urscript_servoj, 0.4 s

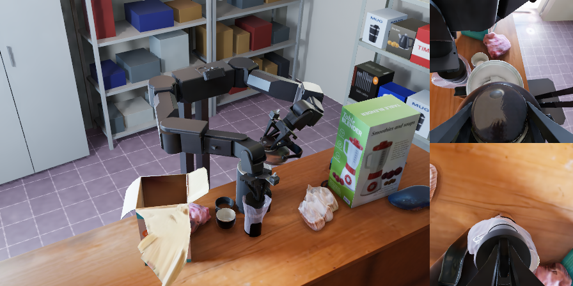R joints -92 18 88 -62 -86 -33 78, 751 -121 176, 29 1 -96, 18 -98 4, 12. L joints 90 -18 -72 56 115 -54 -80, 629 -1 296, -17 -71 -68, -99 12 12, 59. Torso joints 12. Base. Camera 1730 -850 1235, -72 40 -56, 49 87 0
servoj([-1.5986, 0.3174, 1.5420, -1.0786, -1.4986, -0.5780, 1.3570]) # right
rq_move(225) # right
servoj([1.5724, -0.3222, -1.2645, 0.9725, 2.0034, -0.9464, -1.4002]) # left
rq_move(104) # left
set_torso([0.012])
set_base([0.000, 0.000, 0.0000])

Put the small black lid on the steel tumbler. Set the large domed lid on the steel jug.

servoj([-1.6142, 0.3087, 1.6085, -1.0550, -1.5362, -0.5713, 1.3517]) # right
rq_move(255) # right
rq_move(210) # left
